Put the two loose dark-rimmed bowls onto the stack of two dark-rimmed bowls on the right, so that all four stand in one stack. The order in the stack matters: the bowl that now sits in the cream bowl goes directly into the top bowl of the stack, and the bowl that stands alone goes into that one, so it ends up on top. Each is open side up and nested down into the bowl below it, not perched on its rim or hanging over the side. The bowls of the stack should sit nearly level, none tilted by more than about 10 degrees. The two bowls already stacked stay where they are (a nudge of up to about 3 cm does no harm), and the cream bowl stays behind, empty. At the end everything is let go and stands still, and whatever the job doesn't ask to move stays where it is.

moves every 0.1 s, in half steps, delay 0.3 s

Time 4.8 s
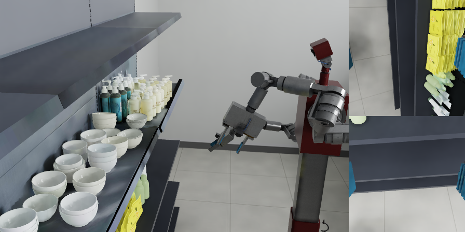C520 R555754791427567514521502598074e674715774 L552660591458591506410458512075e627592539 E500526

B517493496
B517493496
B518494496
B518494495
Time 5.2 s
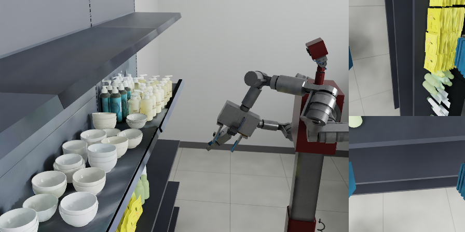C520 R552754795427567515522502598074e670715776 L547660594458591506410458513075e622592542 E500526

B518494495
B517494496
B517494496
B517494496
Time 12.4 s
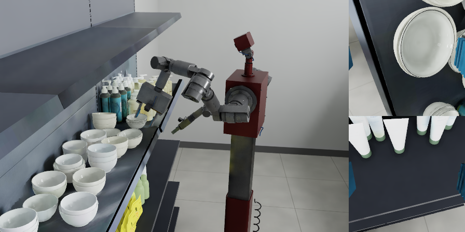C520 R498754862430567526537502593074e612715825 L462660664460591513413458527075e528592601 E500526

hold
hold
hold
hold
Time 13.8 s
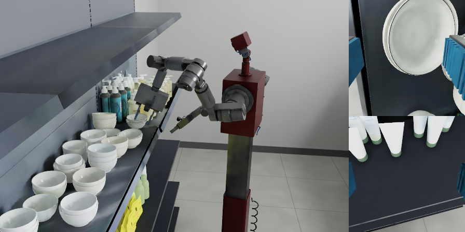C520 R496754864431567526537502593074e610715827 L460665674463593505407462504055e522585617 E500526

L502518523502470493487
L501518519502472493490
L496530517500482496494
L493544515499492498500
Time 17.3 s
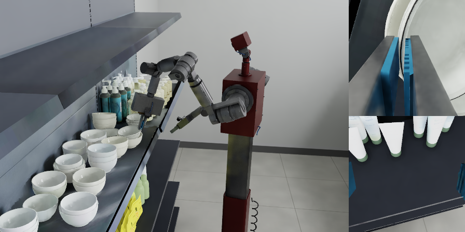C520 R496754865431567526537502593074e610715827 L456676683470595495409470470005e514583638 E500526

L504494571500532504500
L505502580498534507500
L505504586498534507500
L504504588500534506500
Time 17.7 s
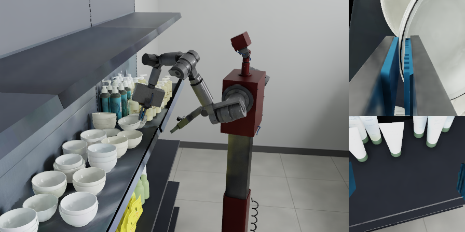C520 R496754865431567526537502593074e610715827 L457669693468595499407468483005e516582641 E500526

L504504588500534506500
L504504588500534506500
L506504588500534506500
L504506578500532506500
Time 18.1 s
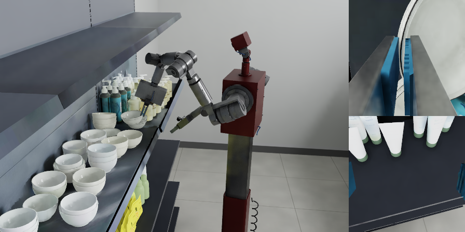C520 R496754865431567526537502593074e610715827 L457669711464593508407464507005e514584649 E500526

L505506569500532506500
L503514565500520504500
L503520565501508502500
L503520548
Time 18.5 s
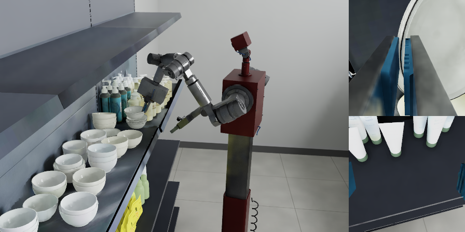C520 R496754865431567526537502593074e610715827 L458670728463591517414459530005e511587658 E500526

L503518531
L501510515
L499502503
hold
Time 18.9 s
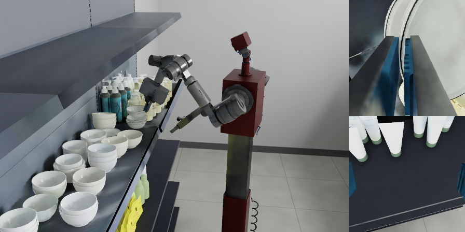C520 R496754865431567526537502593074e610715827 L459674739463591519417458536005e510591665 E500526

hold
L497512499
L495524498
L495524498
L497522499
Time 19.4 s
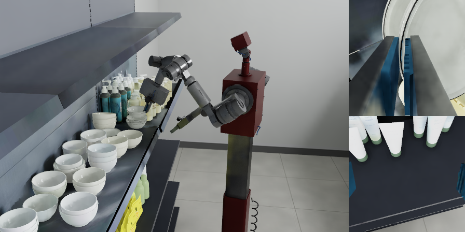C520 R496754865431567526537502593074e610715827 L459675741463591520417458537005e509592667 E500526

L497518499
L497516499
L500508500500498500516
L500502500500498500516
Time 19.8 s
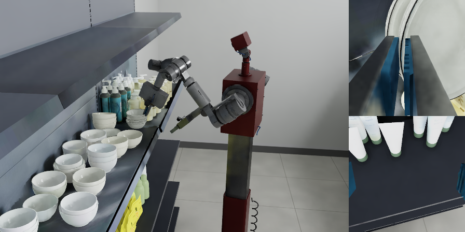C520 R496754865431567526537502593074e610715827 L458680740463591519417458537005e508593667 E500526

L500500500500500500506
hold
hold
hold
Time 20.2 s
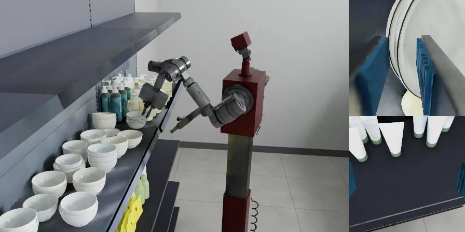C520 R496754865431567526537502593074e610715827 L458681740463591519417458536020e508593667 E500526

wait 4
L502488499
L504476499
L502456489500498500508
L501444480500496500508
L477470455500480500500
L454502430498468501500
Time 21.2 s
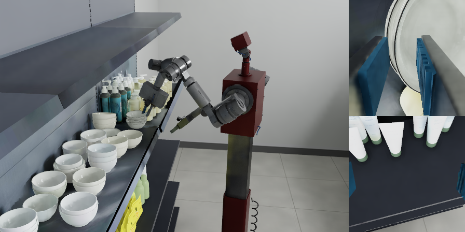C520 R496754865431567526537502593074e610715827 L458678739462591519417458536022e509592667 E500526

L443514417498464501500
L443514417498464501500
L442516415497464499500
L442518415497464499500
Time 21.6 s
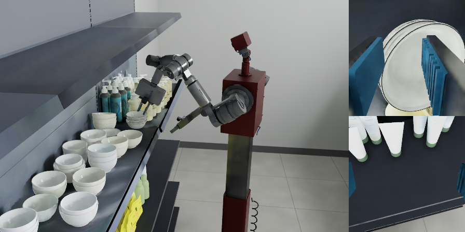C520 R496754865431567526537502593074e610715827 L452674729460591513412458522027e510590663 E500526

L448518426498464501500
L457516437498466501500
L463524454498482501500
L466536468500494500500
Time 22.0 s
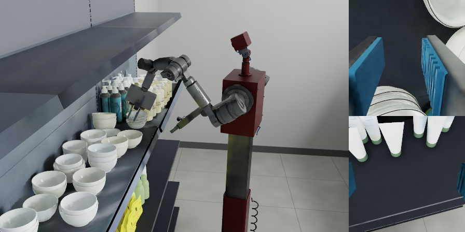C520 R496754865431567526537502593074e610715827 L440677712458591500409458498027e507591660 E500526

L477534483
L485530493
L494516500
L498506501
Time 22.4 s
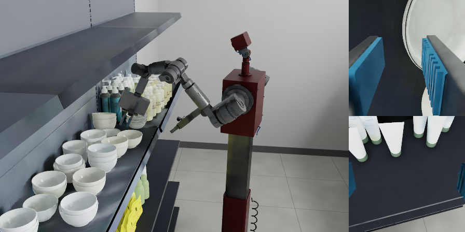C520 R496754865431567526537502593074e610715827 L433682703458591494410458487027e504594660 E500526

hold
hold
L497508497
L492518495
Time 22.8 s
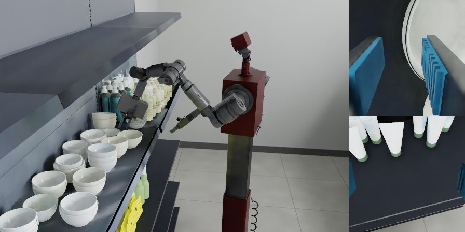C520 R496754865431567526537502593074e610715827 L431686702458591495410458487027e502596660 E500526

L492522495500500500496
L492522495
L490518497500500500495
L493516498
L497508499500500500488
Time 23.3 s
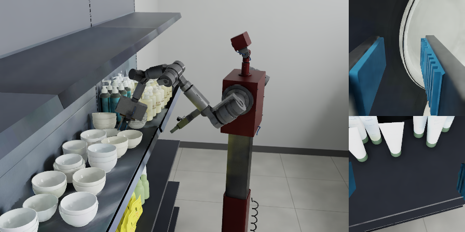C520 R496754865431567526537502593074e610715827 L430689702458591495410458487025e501597660 E500526

L500502500500500500488
L500500500500500500491
L500500500500500500493
L500500500500500500495
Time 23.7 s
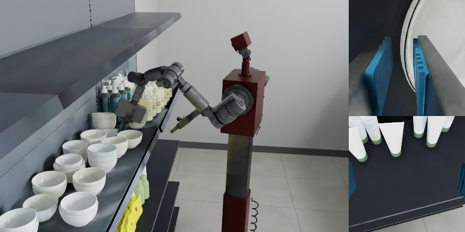C520 R496754865431567526537502593074e610715827 L429691701458591495410458487013e500599660 E500526

hold
hold
hold
L500500500500500500504
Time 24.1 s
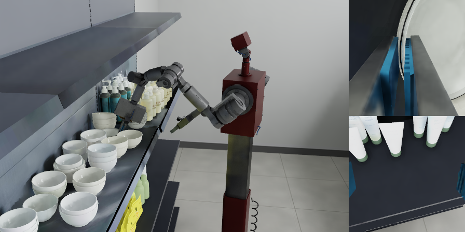C520 R496754865431567526537502593074e610715827 L428691701458591495410457487005e500599660 E500526

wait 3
L505490502
L510480505
L523460510
L532442516
L537430518
L539426519
L540426521
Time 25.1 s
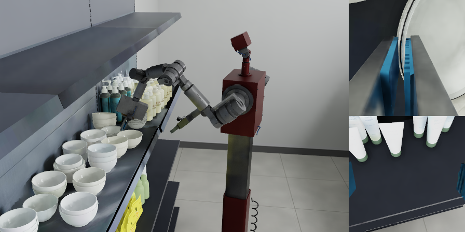C520 R496754865431567526537502593074e610715827 L432686702459591494410458487005e503596660 E500526

L540426521
L539436530500504500500
L538448539500510500500
L532468546500522500500
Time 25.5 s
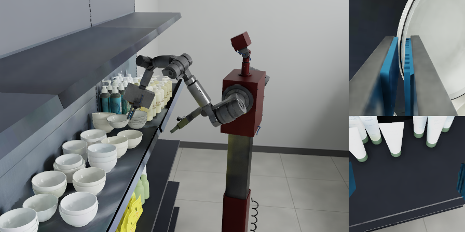C520 R496754865431567526537502593074e610715827 L441671706459591494410459487005e510589660 E500526

L525482550500532500500
L521494556503536501500
L520498559503536501500
L520500559500534500500
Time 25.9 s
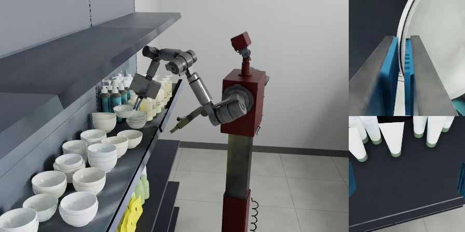C520 R496754865431567526537502593074e610715827 L448662714459591499409459498005e514585662 E500526

L522502558500534500500
L521506554502532499500
L518510549502532499500
L518528547500518500500
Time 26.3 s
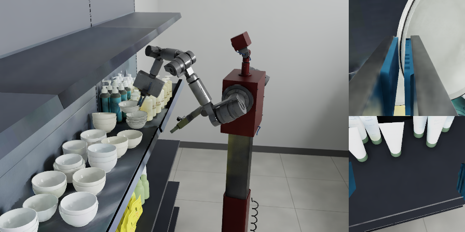C520 R496754865431567526537502593074e610715827 L453661726460591510412458521005e513587662 E500526

L518546549
L513540536
L507528519
L501512508
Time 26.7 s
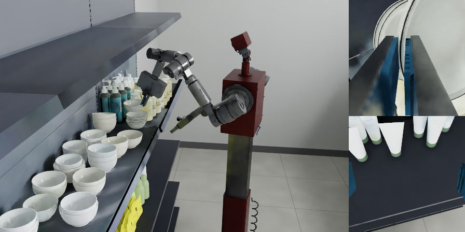C520 R496754865431567526537502593074e610715827 L457665737462591518417458536005e511589664 E500526

L499502503
L500500500
hold
hold
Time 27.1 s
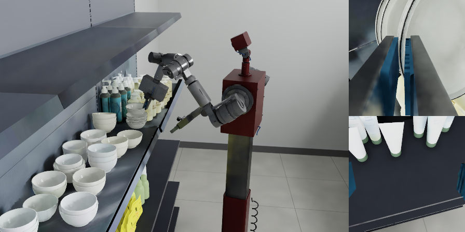C520 R496754865431567526537502593074e610715827 L458671741462591518417459536005e511591669 E500526

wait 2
L501512502
L501524502
L501526502502500499500
L500524500
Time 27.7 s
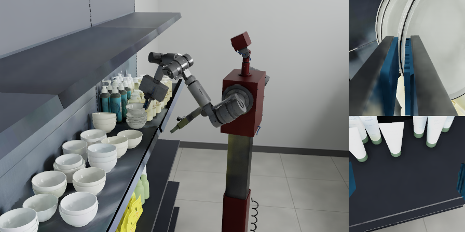C520 R496754865431567526537502593074e610715827 L458671741462591518417458536005e511591669 E500526

L500522500
L500518500
L500510500
hold
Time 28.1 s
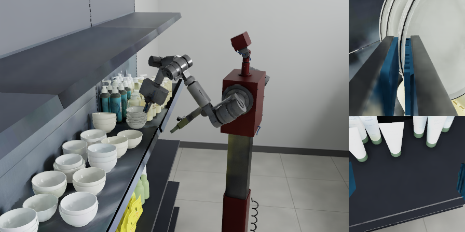C520 R496754865431567526537502593074e610715827 L458676741463591518417458536005e510592669 E500526

hold
hold
L500500500500500500515
L500500500500500500515
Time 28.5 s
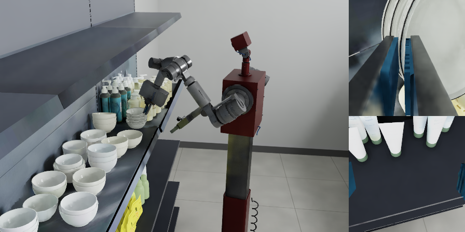C520 R496754865431567526537502593074e610715827 L458678741463591518417458536005e509593669 E500526

L500500500500500500507
hold
hold
hold
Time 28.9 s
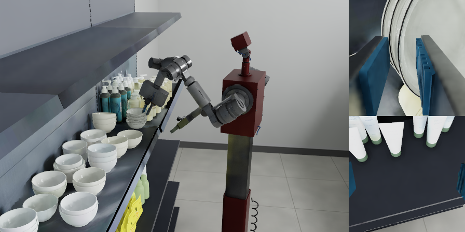C520 R496754865431567526537502593074e610715827 L458678741462591518417458536019e509593669 E500526

L504490499500500500507
L507482497500500500507
L516464492500500500519
L522448485500500500517
L528434472500500500523
L532430460500500500518
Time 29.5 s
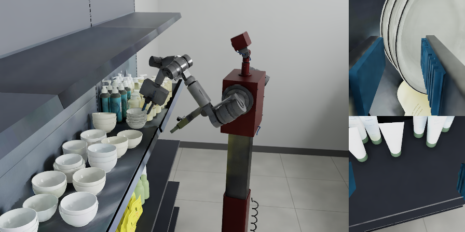C520 R496754865431567526537502593074e610715827 L459675741462591518417458536032e511591668 E500526

L527438460500500500515
L522448462500500500510
L515464473500500500507
L511476483
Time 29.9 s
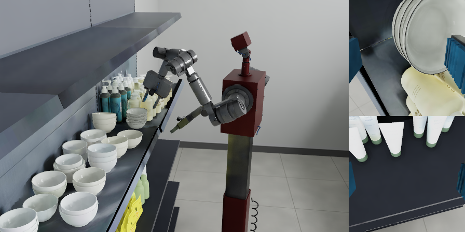C520 R496754865431567526537502593074e610715827 L465662734462591518417458535064e515585661 E500526

L505490492
hold
hold
hold
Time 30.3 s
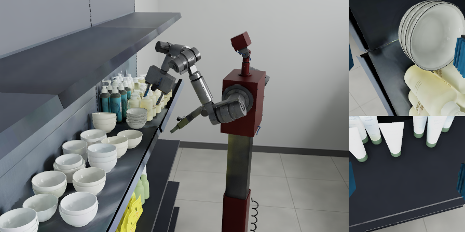C520 R496754865431567526537502593074e610715827 L468655729462591518416458535073e518581655 E500526

hold
hold
hold
hold
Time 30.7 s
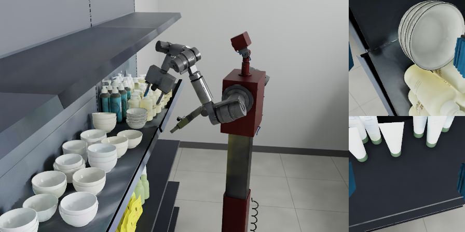C520 R496754865431567526537502593074e610715827 L468655729462591518417458535073e518581655 E500526

hold
hold
hold
hold
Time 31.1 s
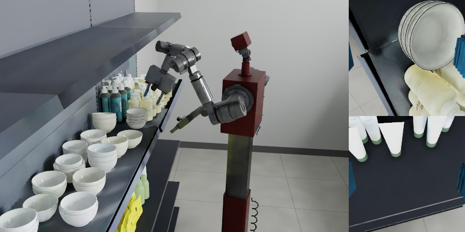C520 R496754865431567526537502593074e610715827 L468655729462591518417458535073e518581655 E500526

hold
hold
hold
hold
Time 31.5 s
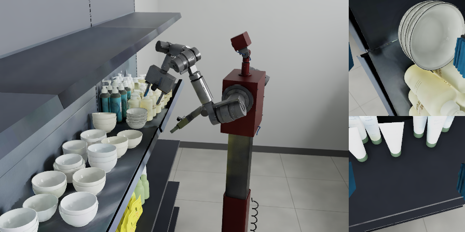C520 R496754865431567526537502593074e610715827 L468655729462591518417458535073e518581655 E500526

done
